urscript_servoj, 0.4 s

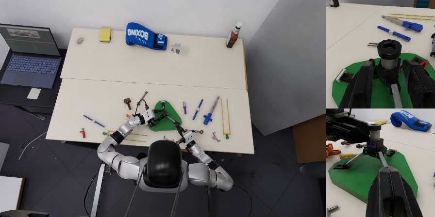R joints 5 -52 38 -24 29 -19 -5, 241 -65 78, 78 63 -4, 63 -78 1, 0. L joints -32 52 -42 -7 -46 2 -26, 303 25 93, 42 -88 -23, -91 -42 -5, 33. Camera -13 14 1079, 33 1 -94, 6 -100 1
servoj([0.0862, -0.9091, 0.6584, -0.4184, 0.4982, -0.3289, -0.0874]) # right
rq_move(255) # right
servoj([-0.5529, 0.9079, -0.7298, -0.1245, -0.8029, 0.0357, -0.4519]) # left
rq_move(153) # left

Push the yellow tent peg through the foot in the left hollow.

servoj([0.0922, -0.9129, 0.6671, -0.4054, 0.5056, -0.3142, -0.0863]) # right
servoj([-0.5135, 0.9651, -0.6964, -0.1503, -0.8353, -0.0021, -0.4924]) # left
rq_move(154) # left
